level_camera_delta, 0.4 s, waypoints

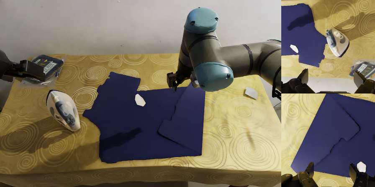R 124 558 488, -2 98 20, -97 3 -25, 70. L -338 359 371, 2 87 49, -100 0 4, 88. Camera 775, -6 77 64, 100 7 0

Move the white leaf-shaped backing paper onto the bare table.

R377589566485486497490
